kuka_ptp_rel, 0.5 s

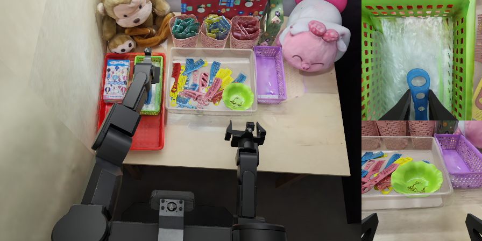R joints 4 6 -2 -105 -6 -1 32, 446 -245 112, 94 -3 -34, -3 -100 0, 99. L joints 54 -2 -31 34 28 15 -64, 662 143 66, 35 0 -94, -1 -100 0, 20. Camera 23 -27 1218, 36 2 -93, 4 -100 -1

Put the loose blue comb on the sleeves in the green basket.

L: PTP_REL {A1 0.07, A2 0.04, A3 0.02, A4 -0.21, A5 0.00, A6 -0.10, A7 0.07}
